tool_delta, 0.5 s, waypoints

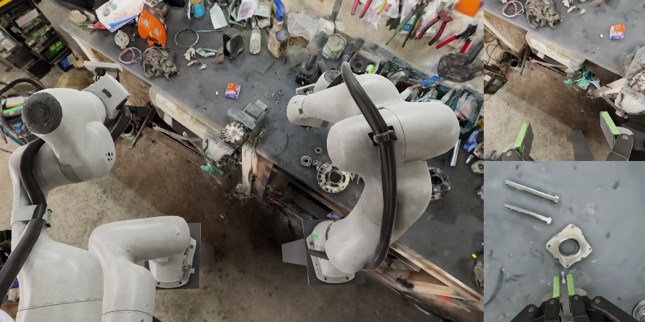R 282 1052 522, -1 100 0, 92 1 38, 10. L -333 688 389, -1 87 50, 100 0 1, 87. Camera 1088, -1 94 33, 100 1 0

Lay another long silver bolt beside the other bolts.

R672454492499500531499
